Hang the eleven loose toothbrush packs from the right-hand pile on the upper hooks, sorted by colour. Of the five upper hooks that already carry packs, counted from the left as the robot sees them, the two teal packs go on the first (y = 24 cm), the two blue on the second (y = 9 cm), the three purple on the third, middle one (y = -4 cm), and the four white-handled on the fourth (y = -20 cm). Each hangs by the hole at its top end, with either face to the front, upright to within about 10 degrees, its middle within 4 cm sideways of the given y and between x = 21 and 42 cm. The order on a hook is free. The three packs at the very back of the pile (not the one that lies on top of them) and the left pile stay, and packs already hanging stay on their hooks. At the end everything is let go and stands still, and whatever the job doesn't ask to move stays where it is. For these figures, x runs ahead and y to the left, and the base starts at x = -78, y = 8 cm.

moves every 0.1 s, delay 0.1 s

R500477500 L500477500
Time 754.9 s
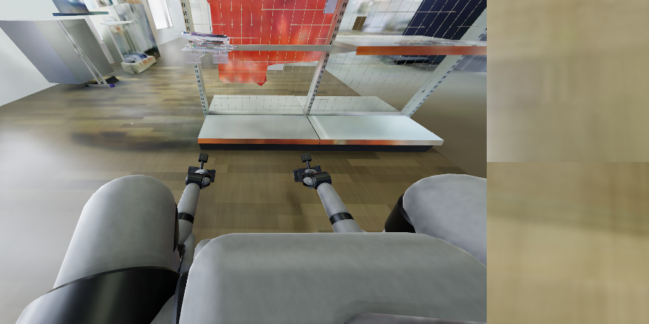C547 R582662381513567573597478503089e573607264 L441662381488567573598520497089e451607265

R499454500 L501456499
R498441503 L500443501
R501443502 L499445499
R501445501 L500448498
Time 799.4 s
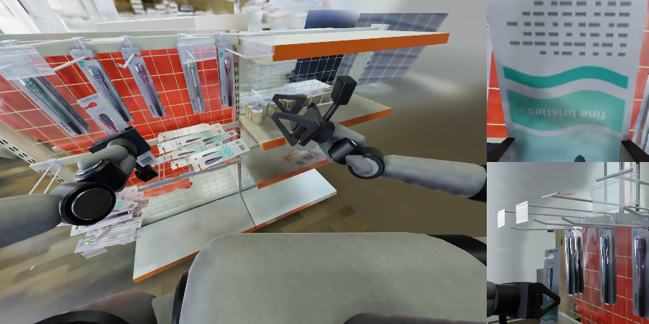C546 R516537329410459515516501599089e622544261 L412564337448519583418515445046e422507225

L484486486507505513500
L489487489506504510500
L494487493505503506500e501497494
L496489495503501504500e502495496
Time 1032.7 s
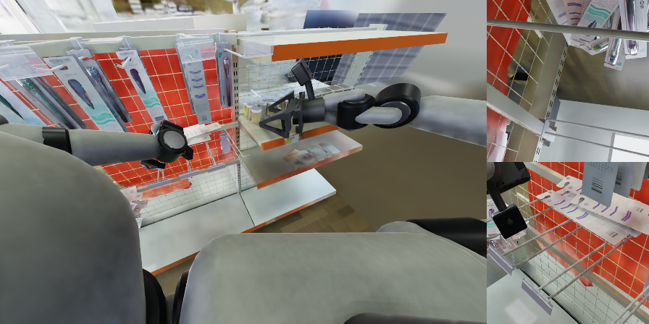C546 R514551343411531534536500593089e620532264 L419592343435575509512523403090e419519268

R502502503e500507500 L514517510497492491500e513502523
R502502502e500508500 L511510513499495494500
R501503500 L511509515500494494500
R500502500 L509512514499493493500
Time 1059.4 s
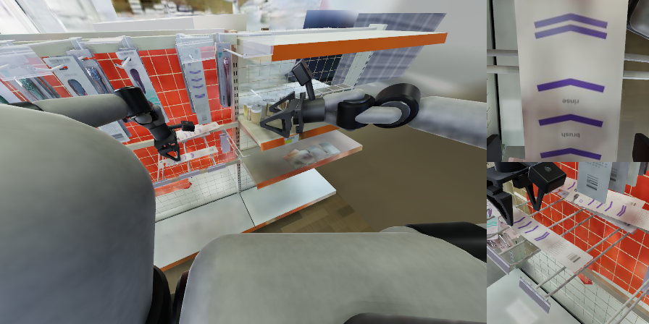C546 R515552344412531535538501593089e619534264 L435600354516599502542495410064e416524269

hold
hold
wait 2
L502505500
L504509500500500501500
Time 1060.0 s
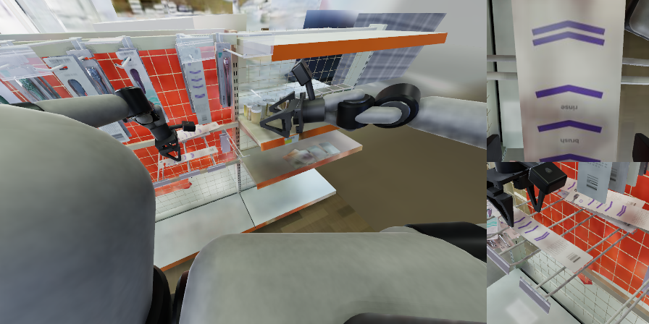C546 R515552344412531535538501593089e619534264 L436600354517599502541495409064e416524269

L503508499
L501507500
L498509499
L499510499
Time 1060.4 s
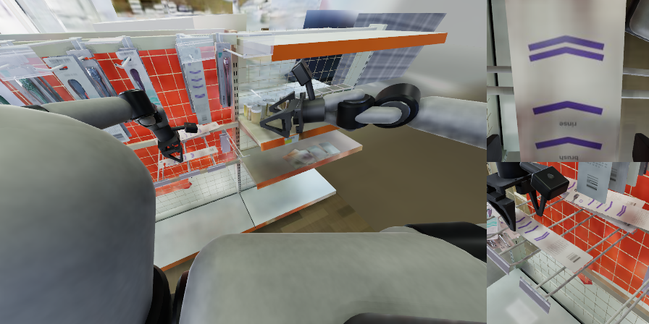C546 R515552344412531535538501593089e619534264 L437602354517599502541495409064e416525270

L500508499
L499508499
L498509499
L498508499
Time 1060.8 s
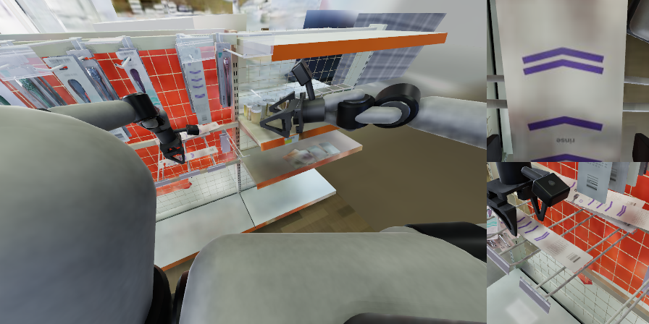C546 R515552344412531535538501593089e619534264 L438604354517599502540495409064e416526271

L498505499
L497502500
L497502500
L497502499
L498502499
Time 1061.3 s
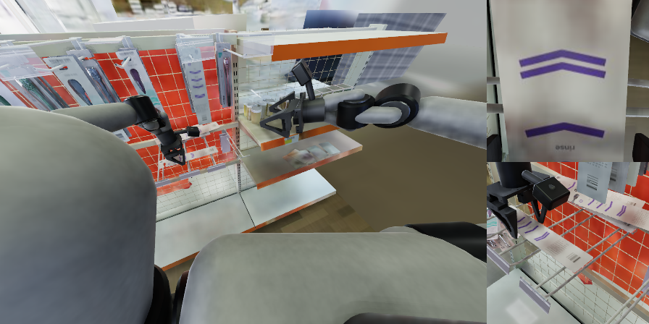C546 R515552344412531535538501593089e619534264 L438606354517599502541495409064e416527271

hold
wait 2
L499500500500499500495
L499500500500499500495
L500500500500500500490
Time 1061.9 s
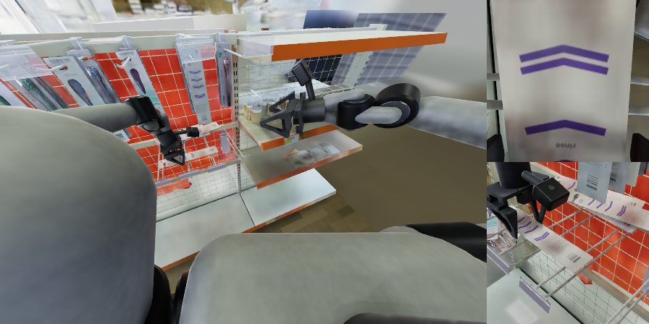C546 R515552344412531535538501593089e619534264 L438606354516599502541495409060e416527271

L501500500500500500491
L500501500500500500495
hold
hold
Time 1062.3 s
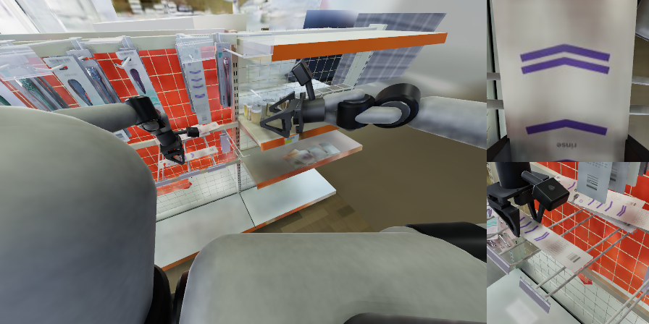C546 R515552344412531535538501593089e620534264 L438606354516599502542495409050e416526271

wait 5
R500498497501499504500 L500491500500500500495
R500495494503498508500 L500483500500500500495
R501493492503497511500 L503483501504504504494
R500494490503496510500 L505488500508508507500
R500493490504496510500 L509493500510511510500
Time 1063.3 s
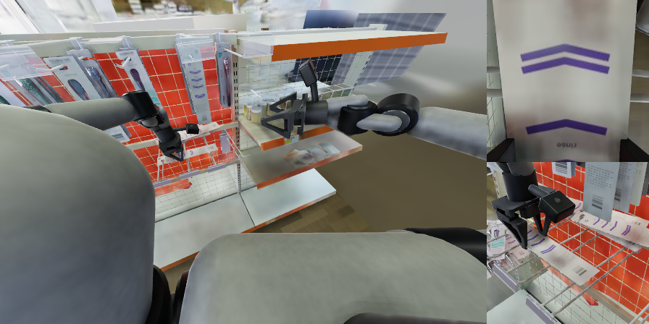C546 R515549342408521534536503593089e621538262 L438602354513599505539500408046e416524270

R500494490504496510500 L508492501511511512500
R500495490503496510500 L510484503511511513506
R500494490503496510500 L509479504510511514500
R500495491503496510500 L509473505509510515500
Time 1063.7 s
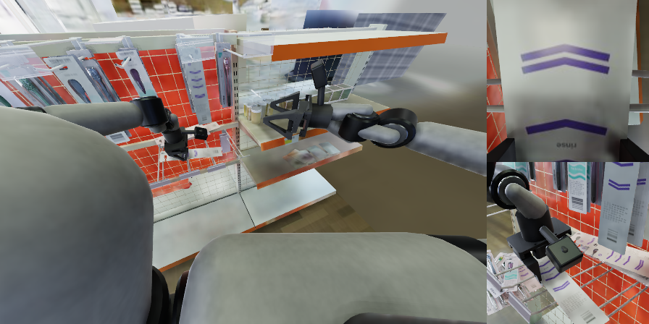C546 R515546339405506530530502595089e622543258 L442599354497598518522518404046e416521267

R500496491503497510500 L510470506508510515500
R500496490503497510500 L512467506507511515500
R500495489503496510500e502501498 L514467505506511515500
R500495491503496509500e502499500 L514467504506510515500
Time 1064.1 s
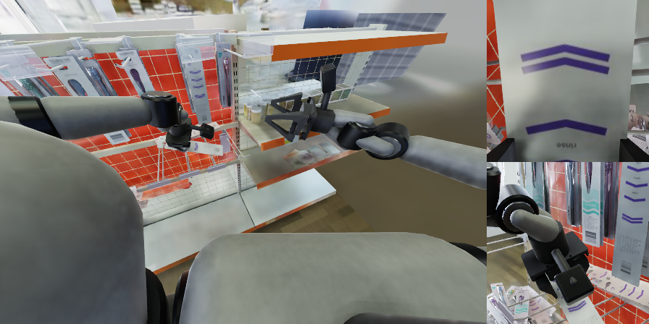C546 R516544336404490527526503596089e622546257 L445588356479593530503531405046e418516266

R498488489505496509500 L514468504506510515500
R499487489505496510500 L514470503505511515500
R499495489503496510500 L514471503505511516500
R498496489503495510500 L514473502506511516500
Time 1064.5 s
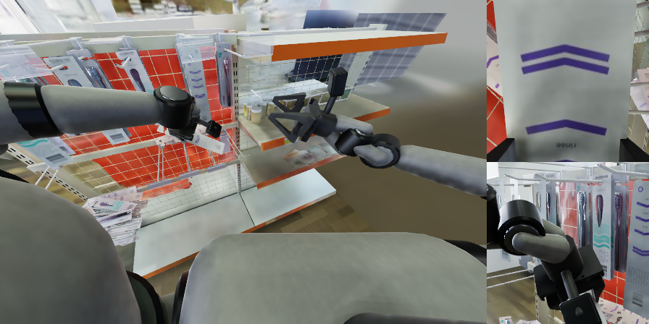C546 R516539333406476522522501597089e622547257 L448576357464584541482536409046e421511267

R498496489502495509500 L516475501506511516500
R499496490502496509500e500493509 L515479500505511515500
R501494491503497510500e499491512 L515480500505511515500
R497493491504497505500 L515484499505511516500
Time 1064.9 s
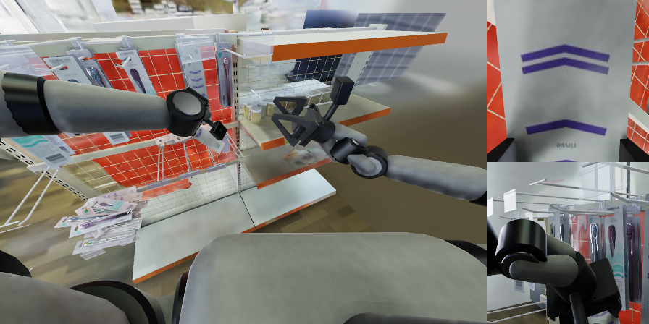C546 R517538330409462518518503598089e622547259 L453568358453571553461537416046e425507266

R496494493503497501500 L516486499505511516500
R498499496 L516489499505512516500
R498499497 L516489498505512516500
R499499498 L516491497505511515500
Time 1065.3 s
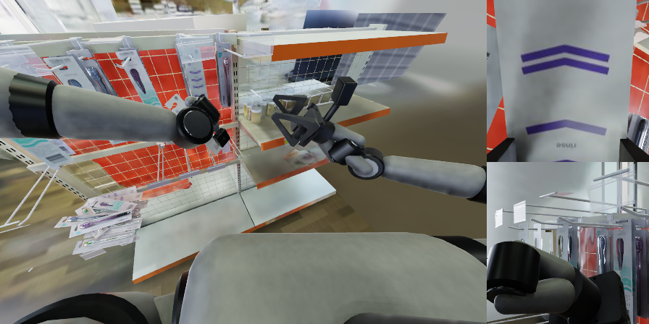C546 R517537329410459515516500599089e622545261 L457563357447554565441532426046e428503267

R499500498 L517491498505511515500
R499500498 L516491498505511516500
L515491498505511516500
L516488499505511516500
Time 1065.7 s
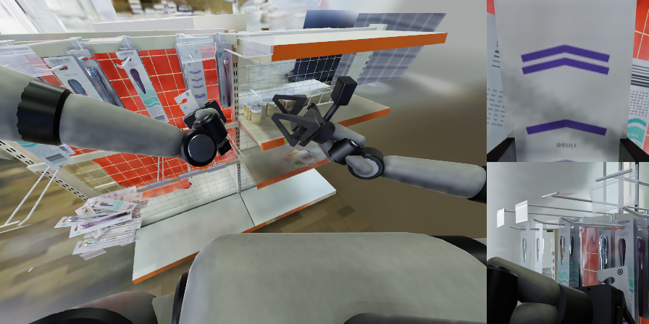C546 R516537328410459514516500599089e622545261 L463561356449538577424522439046e432500267

L514485500506510517500e514487500
L513477501506509517500e513486495
L513471501506509517500
L510465501505506512500
